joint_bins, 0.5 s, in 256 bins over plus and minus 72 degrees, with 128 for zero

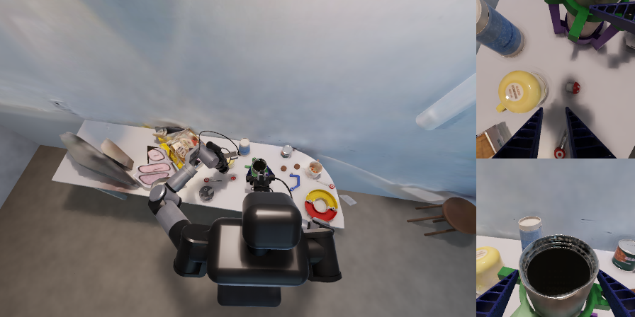R joints -21 -25 63 -109 53 68 -7, 433 -49 154, 97 7 -22, 7 -100 0, 99. L joints -50 50 -36 -96 69 77 119, 442 133 153, 19 -36 -91, -95 -30 -8, 31. Camera -1 53 1270, 40 2 -92, 2 -100 -1

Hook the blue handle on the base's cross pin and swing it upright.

141 115 132 87 118 150 99 247 128 128 128 128 128 128 128 80
